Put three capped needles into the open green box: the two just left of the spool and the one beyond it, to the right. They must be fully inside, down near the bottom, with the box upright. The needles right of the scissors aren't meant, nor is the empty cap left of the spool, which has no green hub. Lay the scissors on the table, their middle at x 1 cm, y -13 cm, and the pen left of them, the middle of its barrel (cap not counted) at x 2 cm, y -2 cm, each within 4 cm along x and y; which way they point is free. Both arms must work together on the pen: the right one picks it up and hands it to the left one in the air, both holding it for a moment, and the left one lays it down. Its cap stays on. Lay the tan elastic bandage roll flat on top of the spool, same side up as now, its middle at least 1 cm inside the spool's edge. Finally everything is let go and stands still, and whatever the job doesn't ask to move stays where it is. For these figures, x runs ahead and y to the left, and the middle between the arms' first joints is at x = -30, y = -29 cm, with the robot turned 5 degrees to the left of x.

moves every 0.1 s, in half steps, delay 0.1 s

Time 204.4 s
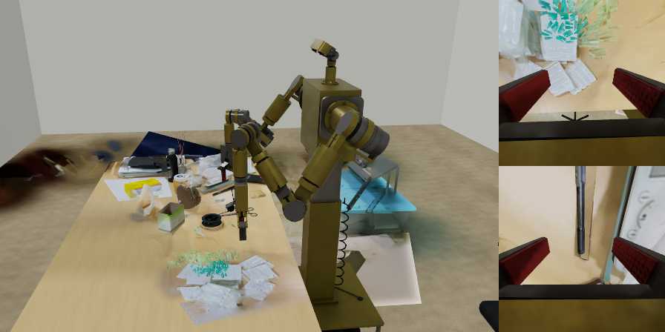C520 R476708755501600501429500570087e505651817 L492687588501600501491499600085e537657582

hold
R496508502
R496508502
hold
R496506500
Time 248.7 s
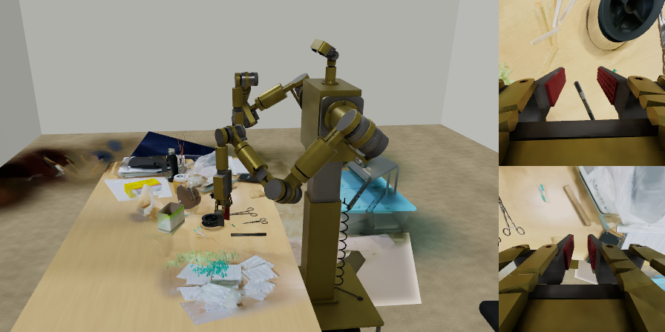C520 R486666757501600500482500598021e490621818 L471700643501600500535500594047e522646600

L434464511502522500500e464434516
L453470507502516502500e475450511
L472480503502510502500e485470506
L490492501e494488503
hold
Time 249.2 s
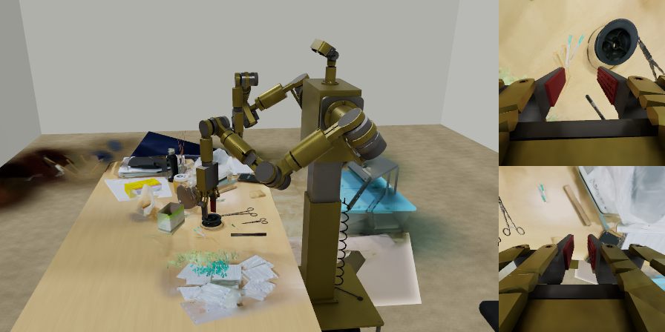C520 R486666757501600500482500598021e490621818 L459694645501600501550499586047e514633603

hold
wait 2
L496504502500504500500e498496504
L487514507500514498500e495492510
L479526512500524498500e494486515
L472534515500532500500e492482517
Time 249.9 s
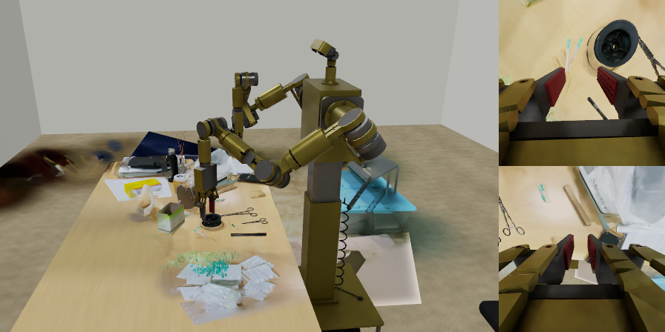C520 R486666757501600500482500598021e490621818 L456696646501600501557498582047e514632605

L468540513500538500500e492480519
L467542507500540500500e492478521
L468540503500536500500e494478521
L472534499500532502500e494482519
L478528496500526502500e497486514
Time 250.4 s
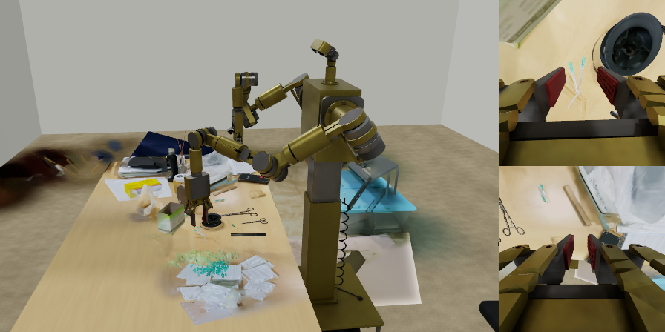C520 R486666757501600500482500598021e490621818 L448707649501600502582498557047e512626610

L488516497500514500500e497490510
L496504498e497494506
L500500500
hold
hold
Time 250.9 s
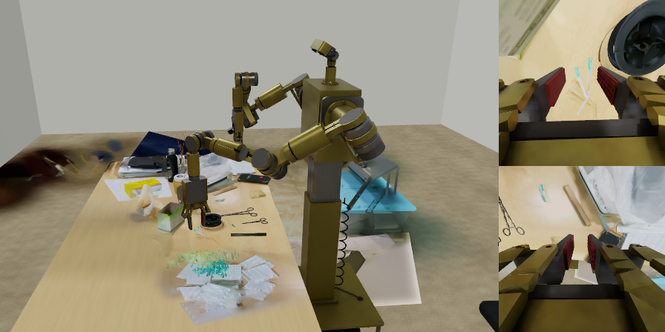C520 R486666757501600500482500598021e490621818 L445709648501600501587499549047e511625611

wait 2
L500504498500504500507
L502506496500506500507
L502506496500506500506
L502504498
L502504498
L500506500e496490496
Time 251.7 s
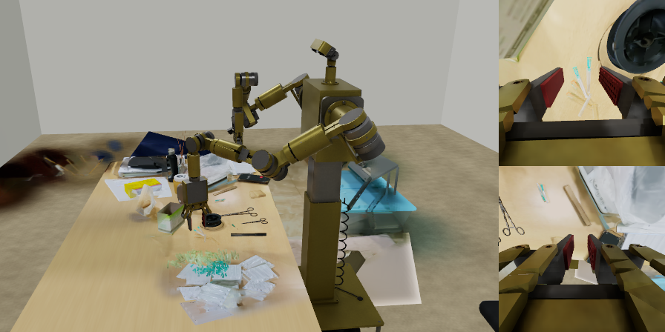C520 R486666757501600500482500598021e490621818 L446711648501600502589498545052e511626611

L500506500e496488496
L498504496
L500504498
L500504500
L500504500
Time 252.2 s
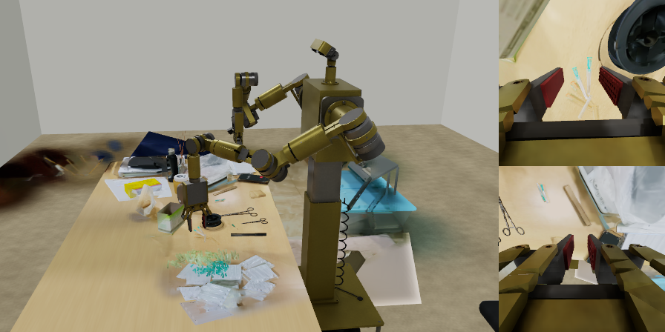C520 R486666757501600500482500598021e490621818 L446712648501600502589498545052e511625610

L500504500
L500504500
L500504500
L500506500
L500504500
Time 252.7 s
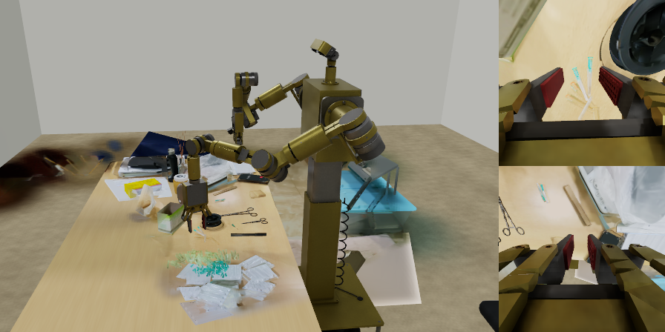C520 R486666757501600500482500598021e490621818 L446713648501600502589498545052e511625610

L502504500
hold
hold
hold
hold
L500498500500500500460
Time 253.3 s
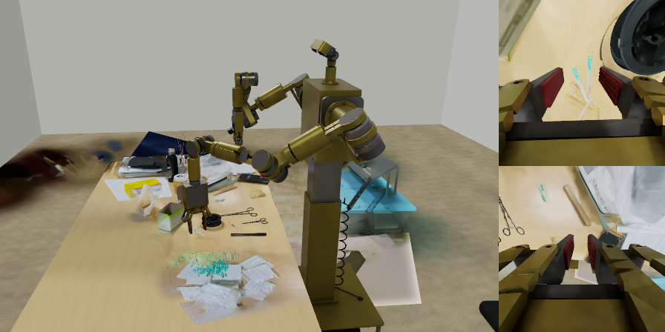C520 R486666757501600500482500598021e490621818 L446714648501600502589498545052e511626610

L500496500500500500460
L500498500500500500468
L500498500500500500487
hold
hold
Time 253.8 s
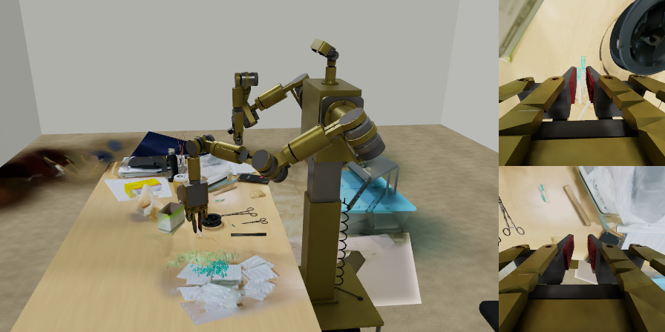C520 R486666757501600500482500598021e490621818 L446713648501600502589498545013e511625610

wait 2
L500490500
L498480500
L498476502498504502500
L500476500498508502500
L500478500497518506500
